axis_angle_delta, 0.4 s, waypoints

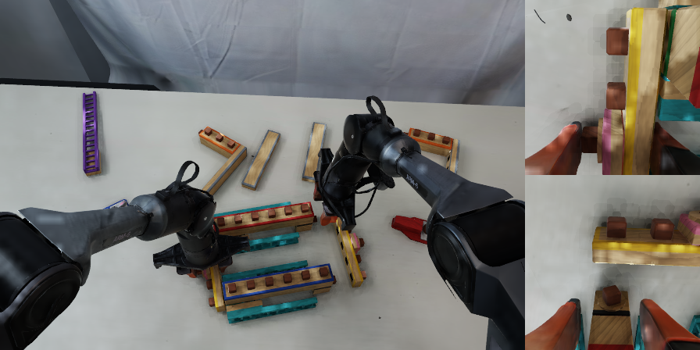R 387 -112 61, -4 18 -98, -97 -23 -1, 36. L 271 107 22, -2 -2 -100, 24 -97 1, 42. Camera -7 -9 758, 55 3 -83, 5 -100 0

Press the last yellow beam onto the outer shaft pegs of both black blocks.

right position: -0.5 0.4 -1.5; rotation: 0.24 -0.97 0.03 8.2; gripper: 3.0
left rotation: 0.59 -0.34 -0.73 0.1; gripper: 0.0
